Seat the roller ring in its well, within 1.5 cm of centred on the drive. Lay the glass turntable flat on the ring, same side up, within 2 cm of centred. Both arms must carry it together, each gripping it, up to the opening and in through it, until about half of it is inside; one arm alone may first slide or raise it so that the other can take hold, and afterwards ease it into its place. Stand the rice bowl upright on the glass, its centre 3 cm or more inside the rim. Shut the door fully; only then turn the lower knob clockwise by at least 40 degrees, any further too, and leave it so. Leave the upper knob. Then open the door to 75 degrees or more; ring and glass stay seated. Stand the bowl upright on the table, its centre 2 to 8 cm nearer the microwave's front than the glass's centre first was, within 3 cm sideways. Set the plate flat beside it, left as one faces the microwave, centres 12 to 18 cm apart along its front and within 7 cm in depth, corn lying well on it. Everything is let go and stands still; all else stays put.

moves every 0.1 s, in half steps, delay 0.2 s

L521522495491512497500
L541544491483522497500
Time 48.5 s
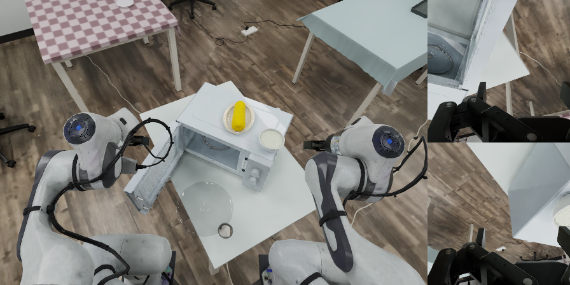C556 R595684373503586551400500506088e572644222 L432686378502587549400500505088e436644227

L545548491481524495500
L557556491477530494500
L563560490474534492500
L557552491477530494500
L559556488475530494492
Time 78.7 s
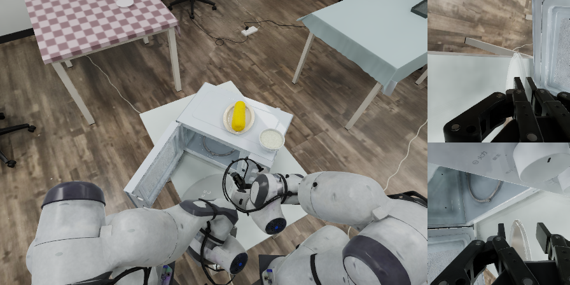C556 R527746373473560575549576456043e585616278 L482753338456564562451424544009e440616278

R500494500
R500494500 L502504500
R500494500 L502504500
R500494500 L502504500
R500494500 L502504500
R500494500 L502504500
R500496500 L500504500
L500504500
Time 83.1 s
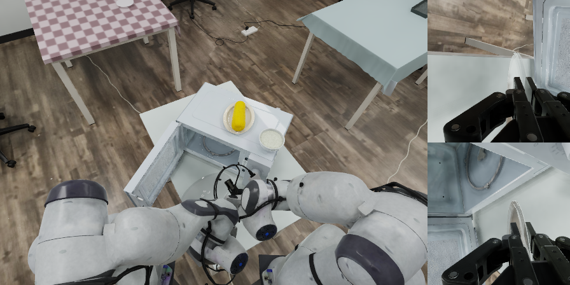C556 R519749369473561575548576456009e581616281 L482754338456564562451424544009e442616279

R500494500502498500491
R500494500502498500491
R500494500
R500494500
R500494500
R500494500
R503476518507502505491 L499480520507502505491
R507458533511504508491 L498464539511504508491
R510446549516506512491 L495448559516506512491
R510440559519508515491 L495438570517506516491
R509446565517510518491 L494436576517506516491
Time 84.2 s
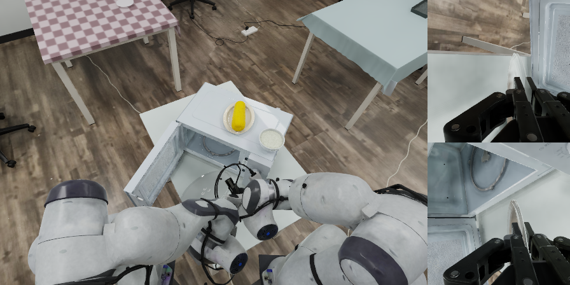C556 R519745372472557577547578459009e583616280 L482752341456561566454422542009e442616279

R509452569515512518491 L491438581515508518491
R506466574511514518491 L489446583511508518491
R504476576509514519491 L486450587509508519491
R502494577507518519491 L484460588507510521491
R500512577503520520491 L480470590504514522491
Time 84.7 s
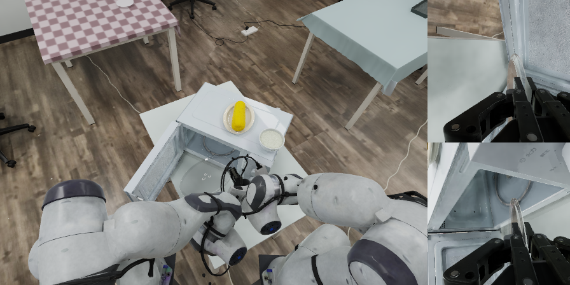C556 R521737381471547583538586465009e586617278 L481744354455551574463415536009e442616279

R500534573499524520491 L478482589500518522491
R499550567495528519491 L478496587496522523491
R501562557493534517491 L477508585493526521491
R504568548491538518491 L479514582493530521491
R509564541492544515491 L485514581495534519491
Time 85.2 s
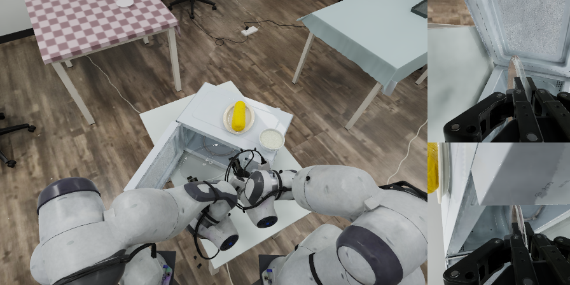C556 R523736391477540589520591464009e581616284 L479739372462543582480410538009e442616281

R512558537496546513491 L489512581497536517491
R511548533497546509491 L490508577498534512491
R509538531499542504491 L491506568500530510491
R507532529500536502491 L491504558501524506491
R506528527500526498491 L494506539501514504491
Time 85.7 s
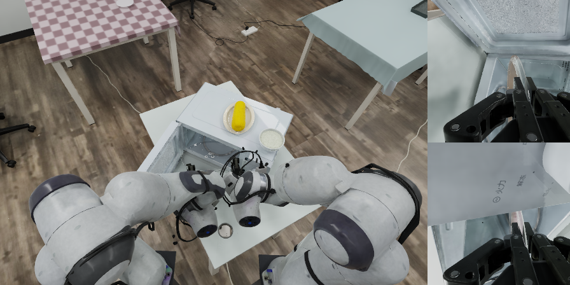C556 R525742394495542591502591459009e573616292 L477740387480541589499409542009e442616284

R510526527501524496491 L500506535500512502491
R515524528501522494491 L503506534500510500491
R515522528501522494491 L503506534500510498491
R515522528501522494491 L503506532500510498491
R513522528501522492491 L503506532500508498491
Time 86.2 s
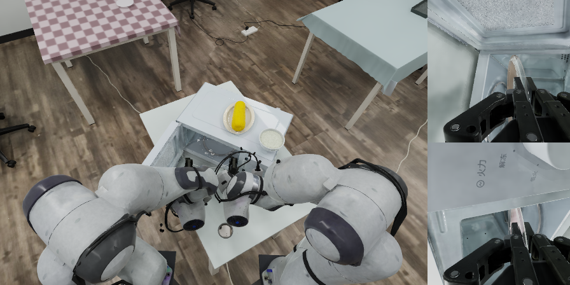C556 R524742395503541591495591459009e569617294 L476740392488540591505409541009e442616286

R512522526501520492491 L503506530500508498491
R512522526501520492491 L503508530500508498491
R514522526501518492491 L502508526500506498491
R514524524501516492491 L501508520
R514524522501514492491 L503508516
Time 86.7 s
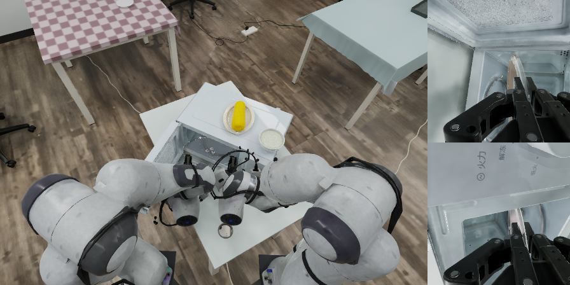C556 R524742396509541591492591459009e567617295 L476739396494539592508409540009e442616288

R514522522501512492491 L502508512
R514522522501512492491 L502508512
R513524518501510492491 L502508510
R512526514499506492491 L501508508
R511526506497504494491 L501504506
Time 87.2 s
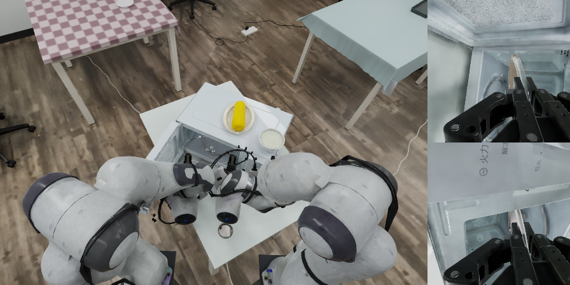C556 R525742398513540591491592461009e565617297 L476740397495540592508409540009e442616289

R510520500 L501500506
R510512496 L501494506
R509506492 L499490506
R507504493 L499488504
R507502491 L499488504
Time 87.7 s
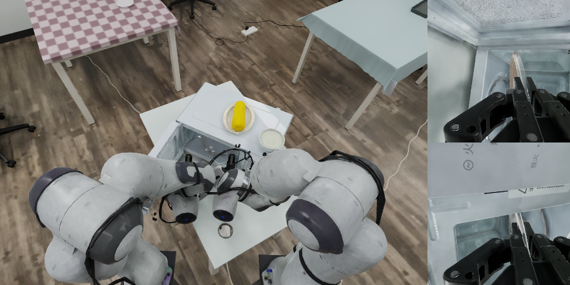C556 R525745400516540590493592461009e562618300 L477742398495541591508409541009e443616292

R507502491 L496488503
R505502491 L496490503
R505502491 L496490503
R505502491 L496490501
R505502491498500500519 L496490501
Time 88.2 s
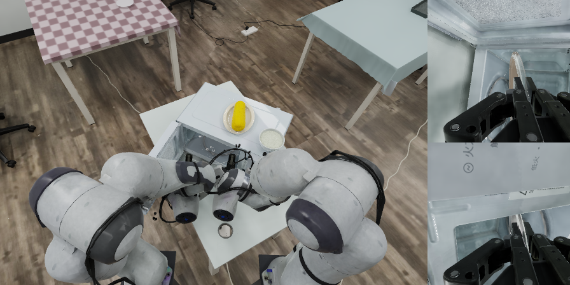C556 R525745400516540590493592461009e562618300 L477742398495541591508409541009e443616292

R505502491498498500519 L496492501
R505502491498498500519 L496492501
R497500492500498500508 L498492500
R485492496 L506492497
R481490497 L510492496
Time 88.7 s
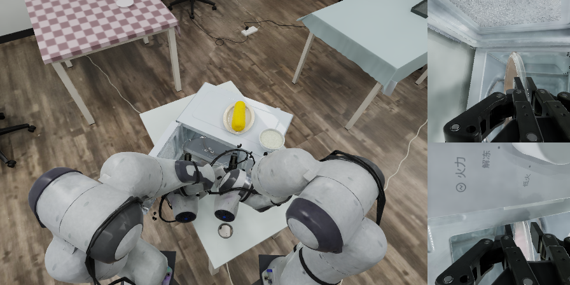C556 R528746399517541590493591460028e562618300 L476742399494541591507409541009e443616292

R481492497 L510492496
R485494496 L510492496
R488498498 L509492494
R494500499 L507494495
L503496495
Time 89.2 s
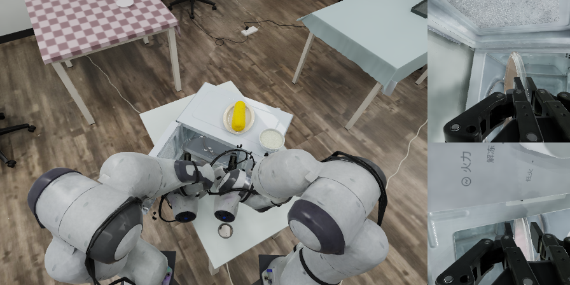C556 R526745399516540590493591460028e563618299 L476741399494540591507409541009e443616291

R502494475
R504488451
R505480428
R509470416
R511466443492488499505
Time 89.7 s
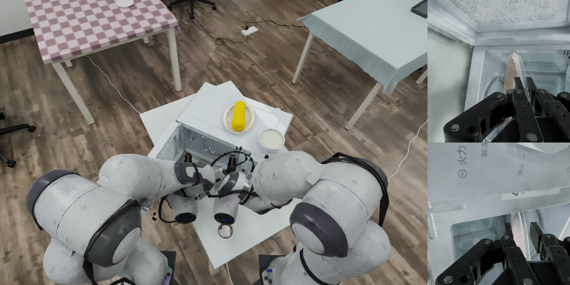C556 R525745394515541590493591459028e565618296 L476741398495540592507409540009e443616290

R514464475482476499505
R519454495473468498510
R525442504471462497505
R524422500475460494510
R519408493481460493505
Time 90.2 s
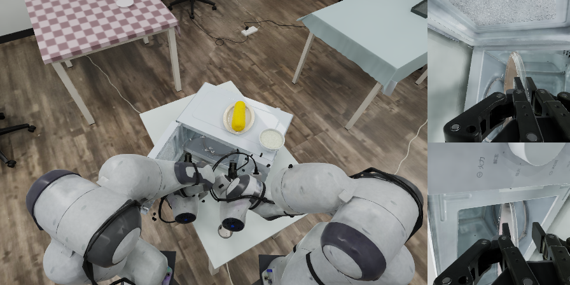C556 R525740387503553585502585447037e578616285 L476740398495540592507409540009e443616290

R515402492489462492510
R513402494494464491505
R514410498498470488510 L513508516509498505491
R515416504502472486505e497518419 L525516530515498508491
R518420509505474481510e480514428 L537530541522496509491
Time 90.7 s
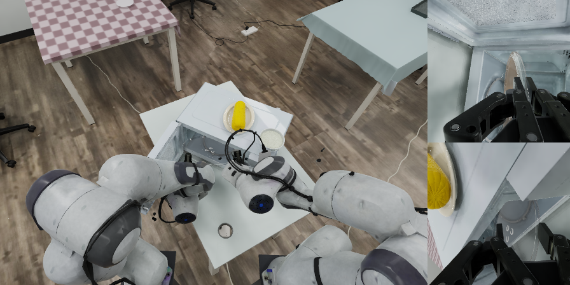C556 R525722386484561578523579443048e591619269 L476740399495538592508408539009e444616292

R516422514509474478505 L546554545519496507491
R521424519512472476510 L553574554517496503491
R524428520516470473505 L554586560516494499491
R533434519518470473510 L551590565514494496491
R537438518520468472505e465506469 L547592565511494492491
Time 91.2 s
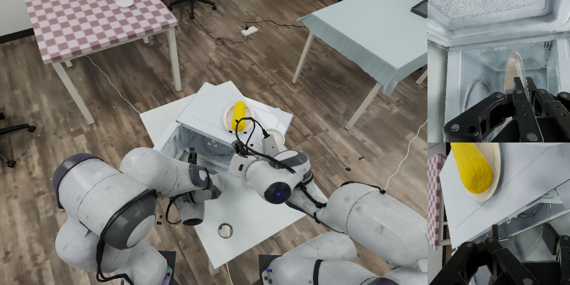C556 R527708387477560577546576455063e591622257 L482738405493520598514403521009e452619303

R545444513522468472510e486508474 L541590566509496491491
R552448510523468470505 L537586567509498491491
R559452505523468470509 L535580567507500491491
R565454500523466470505 L535580567506504489491
R566460493524464472515 L526576550498504486491
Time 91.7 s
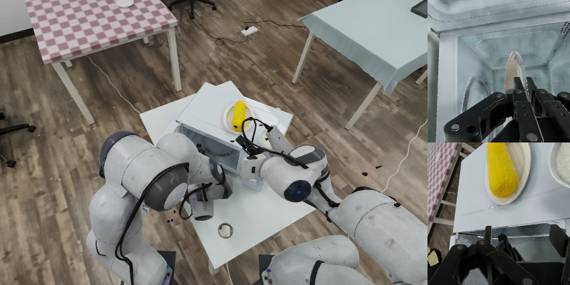C556 R533699387470554578569569478073e591625251 L488747416491511599513402512009e464626321

R565464489524464472511 L513576532489502484491
R567474489524464472511 L505572517483500481514
R567480491524464472500 L502570510478500479505
R570490493526466472500 L499566508478500479509
R570498495526466472500 L498570502477502483500
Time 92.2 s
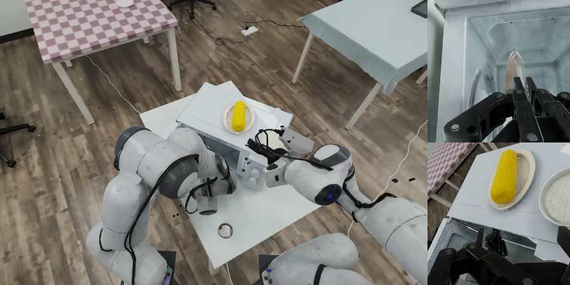C556 R545695383461550577583555507088e602630247 L492752422491514599506401514018e468631328

R568510497528466471500 L498570498474502488500
R569516499528466471500 L497572496474504492500
R567524503530468471500e584552509 L497568494475504494500
R566528506530468471500e581554511 L497564494477504496500
R566540510531470469500 L497556492481504495500
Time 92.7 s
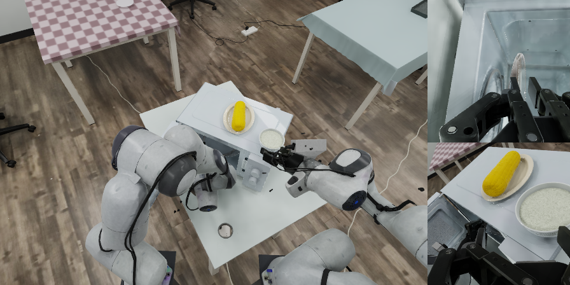C556 R555698381453546575587536532088e616638246 L492757423492522597500402522018e467631329

R565550514532470471500 L497550492483504497500
R552554532534470472500 L491546483486504498500
R542558548534470472500e603582560 L486544474488504498500
R530540546525482482500 L480544465488504498500
R524522537515492490500 L477542455488504498500
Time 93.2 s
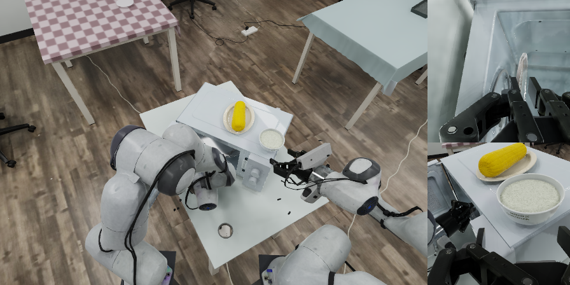C556 R564709381444541572581508558088e632650250 L492759423492526596499403526018e466631329

R525506526507500493500 L472540450489502498500
R532500521505506493500 L471538446489502498500
R535504519503506493500 L472538440491502497500
R533504519503508493500 L473538433491504497500
R529502516501506496500e489486496 L480540428493504497500
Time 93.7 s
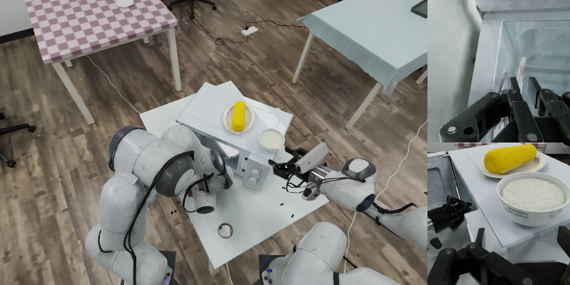C556 R564712384441538571577502563088e640656255 L489760418492528596499404528018e465630328

R520504509e487484496 L487546421491504495500
R512508502 L503554418489502496486
R510516496494504499500 L515560419489502498486
R499512492494502499500 L513558431489498498483
R495508493 L507558442489498498500
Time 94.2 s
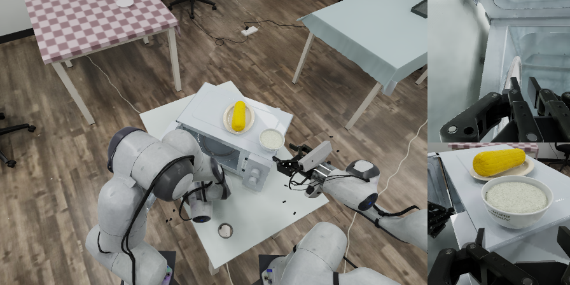C556 R568711386444537574579499561088e639656255 L489761409495527596499404527004e466629325

R493506495 L503558467488496498500
R495502497 L498558488488496500500
L501556504488494500500
R500496500 L506556511488494500500
R500494500 L505560515486494500500
